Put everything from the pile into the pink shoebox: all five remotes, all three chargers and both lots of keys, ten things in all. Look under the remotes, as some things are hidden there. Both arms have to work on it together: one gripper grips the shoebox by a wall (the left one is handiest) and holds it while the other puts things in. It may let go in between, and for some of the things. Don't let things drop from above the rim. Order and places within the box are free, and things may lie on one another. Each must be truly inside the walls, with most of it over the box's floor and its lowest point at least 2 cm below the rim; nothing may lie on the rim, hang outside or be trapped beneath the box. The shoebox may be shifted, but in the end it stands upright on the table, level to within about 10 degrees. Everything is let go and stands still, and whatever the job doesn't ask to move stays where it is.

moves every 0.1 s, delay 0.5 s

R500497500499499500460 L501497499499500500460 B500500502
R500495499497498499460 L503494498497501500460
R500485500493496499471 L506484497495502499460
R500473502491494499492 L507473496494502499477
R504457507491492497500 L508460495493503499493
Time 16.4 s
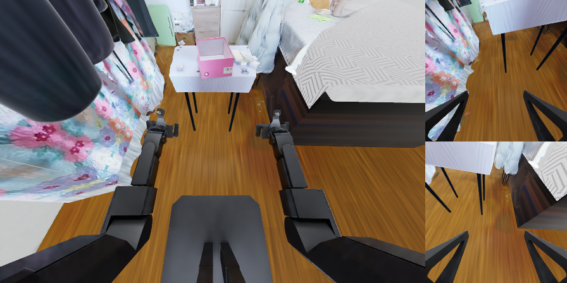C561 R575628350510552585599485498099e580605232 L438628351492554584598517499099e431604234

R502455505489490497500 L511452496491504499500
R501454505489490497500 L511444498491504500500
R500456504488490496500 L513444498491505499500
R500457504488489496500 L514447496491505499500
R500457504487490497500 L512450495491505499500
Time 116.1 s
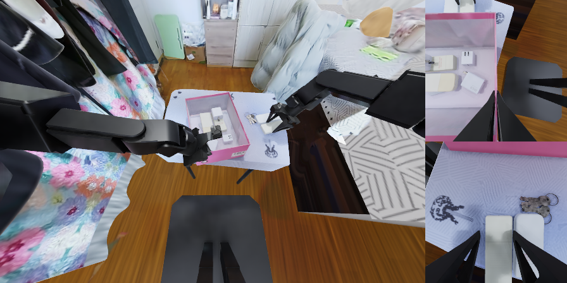C560 R567613332458590489475500597057e621532286 L499597292555582511519501402002e398534292

R500511497
R499505497
Re499495502
Re499494502
R501498500
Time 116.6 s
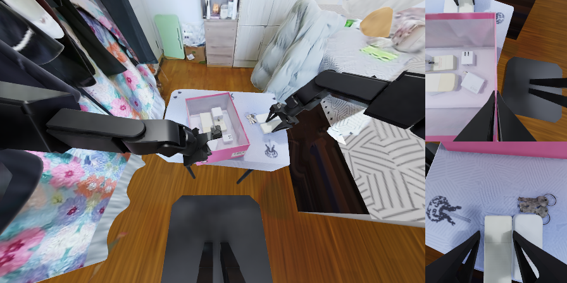C560 R567615333457590490475498597057e620533286 L499597292555582511519501402002e398534292

R500497501
R500497501
R500497501
hold
hold
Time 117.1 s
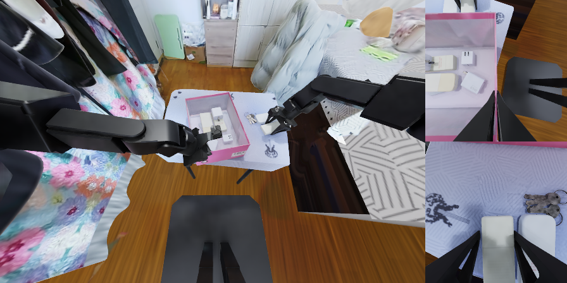C560 R567618332458590490475500597057e620533287 L499597292555582511519501402002e398534292

hold
hold
hold
R500500500500500501460
R500500500500500501460
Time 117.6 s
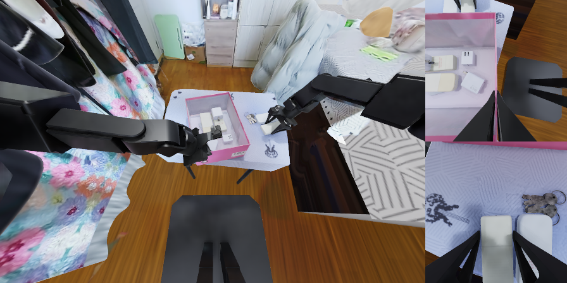C560 R567617332458590490475499597057e619533287 L499597292555582511519501402002e398534292

R501501501500500499460
R501501500500500499460
R500500500500500500460
R499489499
R497477499
R484462499
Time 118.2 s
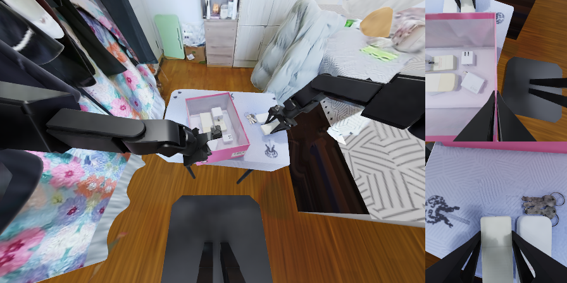C560 R567617332457590489475500597051e619532287 L499597292555582511519501402002e398534292

R475454496
R466453493501499501490
R463456490
R460462488
R453465487501497500490
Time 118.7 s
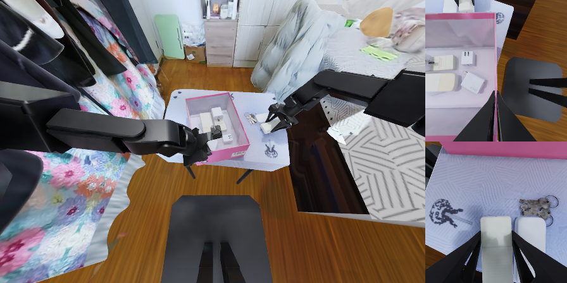C560 R565611332457590489477501597051e620530287 L499597292555582511519501402002e398534292

R453476486501496500490
R456485485500495500490
R461490486499497500490
R474493491e490502508
R471494491e488505509
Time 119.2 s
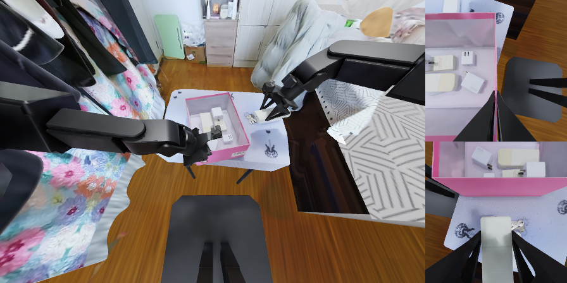C560 R549589330456590492481500598051e619518289 L499597292555582511519501402002e398534292

R465497491
R456499486499497501490
R467499486499497501490
R471500487
R468501489
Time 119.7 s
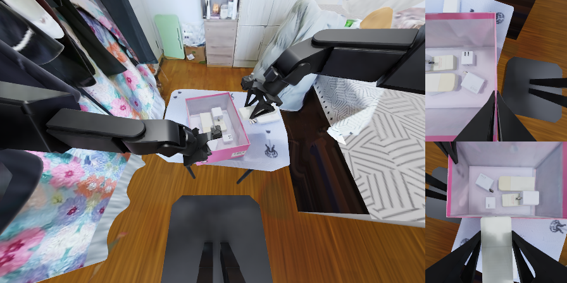C560 R532583327458590492479499598051e612514295 L499597292555582511519501402002e398534292

R459501486
R467501485498496501490
R471506487499497501490e482514510
R470511491e480519510
R463513487
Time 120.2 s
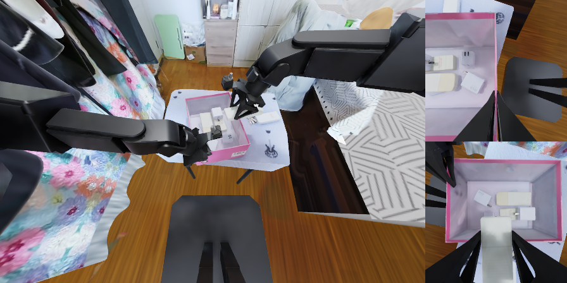C560 R518582325457590493481498598051e605516300 L499597292555582511519501402002e398534292

R473521489499498501490
R490530496
R501538499
R502529502
R502524502
